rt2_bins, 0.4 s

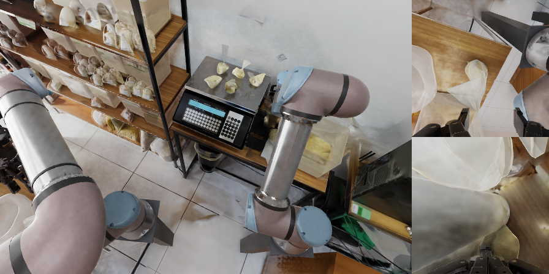R 702 -390 55, 32 -38 -87, -55 67 -50, 0. L 22 583 373, -50 -21 -84, 4 -97 22, 60. Camera -121 35 1058, 48 2 -88, 8 -100 2

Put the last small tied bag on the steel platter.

0 125 131 128 132 130 129 255 128 128 128 128 128 128 80
